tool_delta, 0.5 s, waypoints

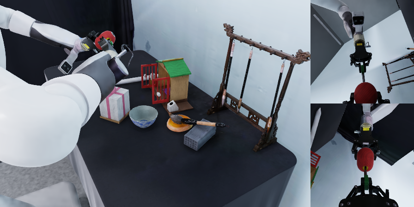R -163 309 864, -18 3 98, -55 -83 -7, 9. L -206 328 959, 66 -32 -68, 55 83 14, 56. Camera 621, 0 54 84, 100 0 0

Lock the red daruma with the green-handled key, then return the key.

R501500512500500500491 L500500500500500500490
